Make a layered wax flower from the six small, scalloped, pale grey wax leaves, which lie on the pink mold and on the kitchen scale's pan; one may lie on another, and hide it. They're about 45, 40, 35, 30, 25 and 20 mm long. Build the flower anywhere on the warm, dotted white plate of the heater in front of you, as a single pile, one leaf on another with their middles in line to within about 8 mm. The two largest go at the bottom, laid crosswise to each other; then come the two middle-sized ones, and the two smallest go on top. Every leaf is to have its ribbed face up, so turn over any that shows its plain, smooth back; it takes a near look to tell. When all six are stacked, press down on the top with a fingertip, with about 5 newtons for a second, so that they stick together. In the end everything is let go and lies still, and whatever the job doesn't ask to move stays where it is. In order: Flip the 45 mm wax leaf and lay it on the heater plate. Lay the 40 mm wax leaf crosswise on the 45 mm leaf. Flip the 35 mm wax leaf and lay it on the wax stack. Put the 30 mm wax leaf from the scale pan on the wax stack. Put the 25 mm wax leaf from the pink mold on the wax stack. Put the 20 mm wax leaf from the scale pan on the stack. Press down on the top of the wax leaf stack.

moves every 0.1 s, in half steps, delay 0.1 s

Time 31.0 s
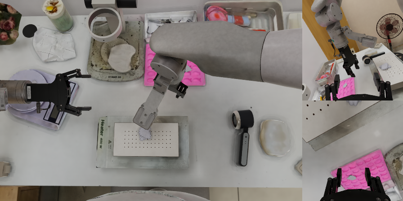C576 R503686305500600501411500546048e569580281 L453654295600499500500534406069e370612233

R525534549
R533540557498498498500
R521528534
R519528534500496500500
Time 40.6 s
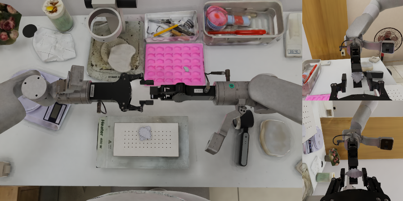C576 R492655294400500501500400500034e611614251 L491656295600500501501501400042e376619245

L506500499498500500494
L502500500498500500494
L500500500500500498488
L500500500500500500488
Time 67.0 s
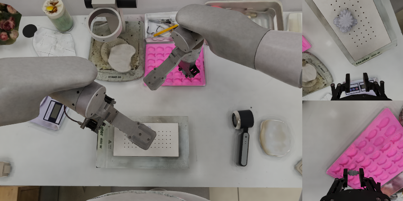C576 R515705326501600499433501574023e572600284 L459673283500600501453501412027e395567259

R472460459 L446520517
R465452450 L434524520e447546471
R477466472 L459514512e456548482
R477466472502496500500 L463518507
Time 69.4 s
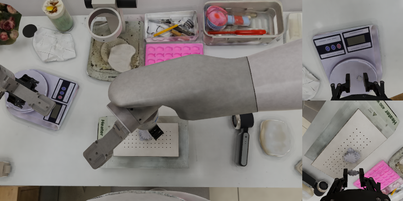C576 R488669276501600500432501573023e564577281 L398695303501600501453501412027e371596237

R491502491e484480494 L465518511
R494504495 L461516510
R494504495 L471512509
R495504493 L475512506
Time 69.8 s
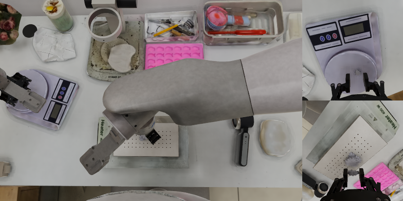C576 R487669274501600500431500573023e562575281 L391698306501600501453501412027e371598237

R495502493 L483510504
R494500495 L490512501
R496498498 L494512499
R496498500e495484493 L494514499
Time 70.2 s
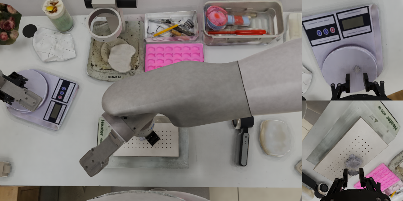C576 R487670273501600500431501572023e561575281 L388700307501600501453501412027e371598238

R496498500e493482493 L494514499
R498496504 L494514499
R498498502 L496512500
L498508500
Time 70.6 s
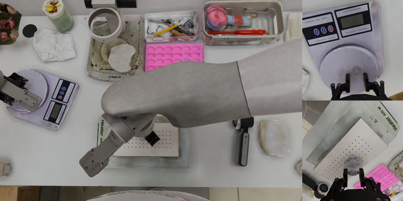C576 R487670273501600500431500572023e560574280 L387702307501600501453501412027e371598239

L498504498
hold
hold
hold
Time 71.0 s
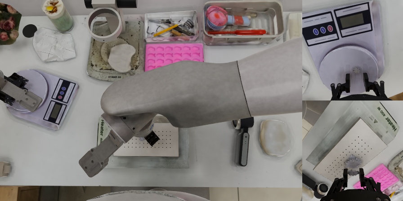C576 R486670273500600500431500572023e560574280 L386703307501600501453501412027e372599240

hold
R500512500 L500514498
R500520500 L500522498
R502520498 L498518498
R500516498 L498512500
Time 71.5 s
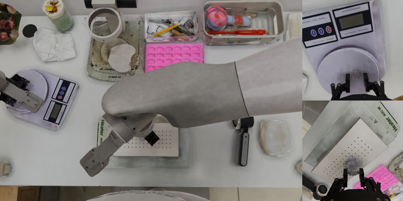C576 R486672273500600501431500572023e560574281 L386705307501600500453501412027e372599241

R500516498 L500510500
R500516498 L500510500
R502514498 L500510500e498512498
R502510500 L500506500e498512496
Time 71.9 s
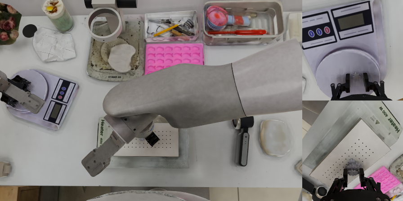C576 R486675273500600500431500572023e559576282 L386708307501600500453501412027e372600241

R500508500 L500506498
R500510500e494496499 L496508500
R500506498500498500514e494492497 L498508502500500502494
R502500500500498500509 L500506500500500502494
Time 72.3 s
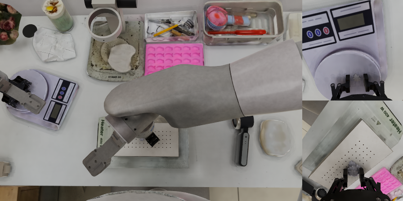C576 R486677273500600500431500572025e559576282 L386709307501600500453501412025e372601241

R500498500500500500505 L500506498500500500488
L498504496500500500488
L498504496500500500489
L498504496500500500491
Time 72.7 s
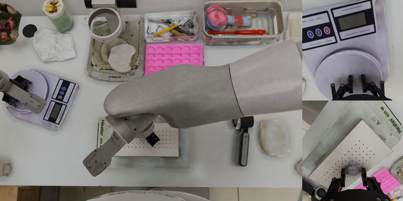C576 R486676273500600500430500572032e558576282 L386709307501600501453501412016e372601242

L498504496498500500494
L498504496498500500494
L498504496500500502504
L498504496
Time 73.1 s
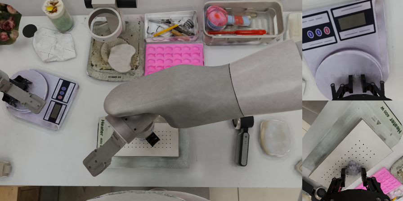C576 R486676273500600500431500572032e558576282 L386709307501600501452501412016e372601242

L498504496
L498504496
L498504496
L498504496
L498504496
R502482500 L500484496
R502462500 L500464496
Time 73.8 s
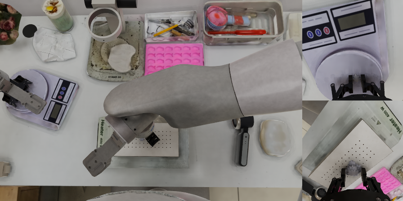C576 R487675273501600500431501572032e560575281 L386708306500600500452500412016e372601241

R520460520502498500538 L523452494
R541468536502498500538 L547452490
R545476538502502500527 L547460488
R546486541500502500508 L551468487
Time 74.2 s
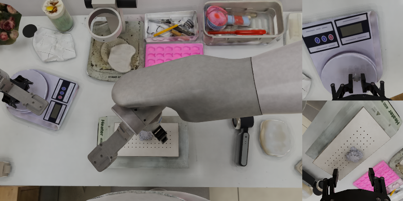C576 R491669277501600500430500571065e565570278 L392701304500600500452500412016e371599238

R554494543 L560474482
R560496548 L568474480
R537498532 L541482490
R537498532 L541482490
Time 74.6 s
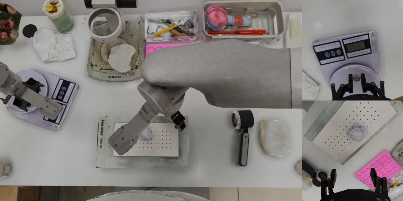C576 R501667285501600500430501571070e574569274 L403696301500600500453500412016e370599237

R548498541 L556478483
R559496550 L570474479
R537496532 L543482488
R537496530 L541482490
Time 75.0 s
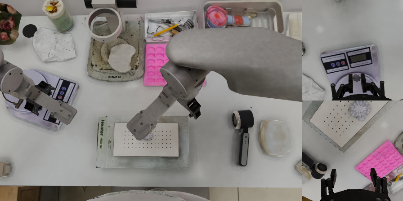C576 R510667292501600500430501571070e581568271 L413692297500600501453500412016e371598238

R549498539 L556478483
R559498550 L570474479
R537498530e514488483 L541482488e508478519
R537498530e512486483 L541482490e512474521
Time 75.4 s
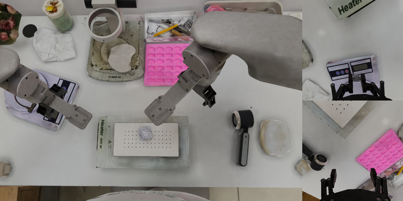C576 R519666299500600499430501571070e586569267 L423689294500600500453500412016e372596241

R548496543 L554478485
R559496550 L568474480
R537498530 L541484490
R534498525 L541484490
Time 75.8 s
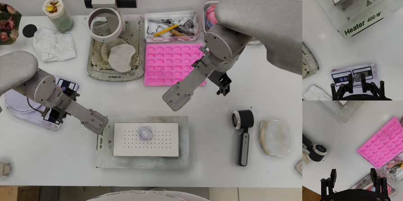C576 R528666306501600500430500571070e589568265 L433685291500600500453500412016e375592246

R543498532 L556478481
R552498541 L568474478e530468541
R532500525 L541484488e524468526
R521502514 L537484490
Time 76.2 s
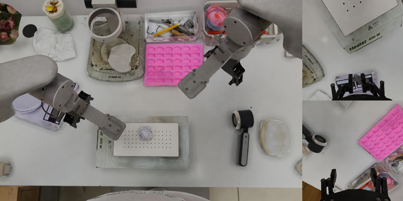C576 R535665312500600500430500571070e592569263 L444681287500600500453500412016e379589252

R519502512 L554480483
R523502516 L568474480
R515502509 L541486488
R508504503 L542486486
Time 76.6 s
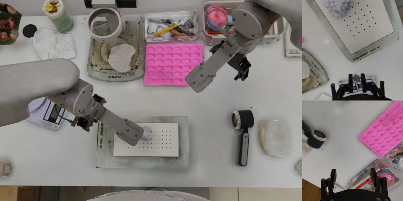C576 R539664315500600500430500571070e593570262 L454678284500600501453501412016e385585259

R504504500 L556480479e539478534
R504504500 L568476478e550474541
R504504498 L539484492
R502504498 L539484490
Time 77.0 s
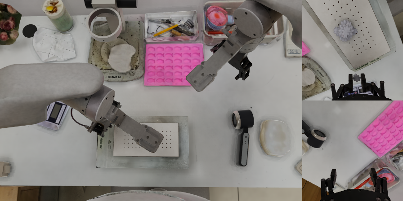C576 R539664315500600500430500571070e593570262 L464674280500600500453500412016e392582265

L556478481
L566476478
L541486488
L535488489e531482513
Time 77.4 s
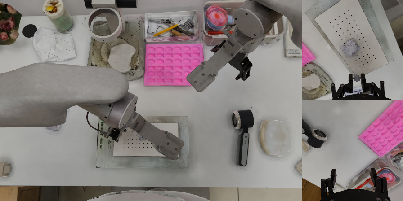C576 R539665315501600500430500572070e593570262 L474670277500600501453501412016e400581271

L537488488e535478513
L535486493
L529488495
L523492494
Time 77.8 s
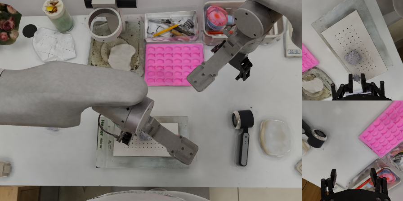C576 R539665315501600500430500572070e593570262 L481668275500600501453500412016e406578274

L519494494
L511496495e514474497
L508502497e515472495
L504506502
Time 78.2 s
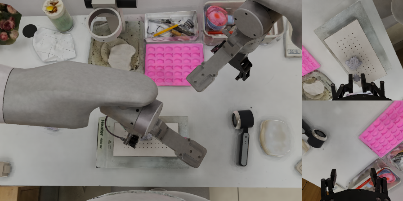C576 R539665315501600500430500572070e593570262 L484667274500600500453500412016e410577275

L506508499
L506510497
L506510497e516482500
L506506497e517472494
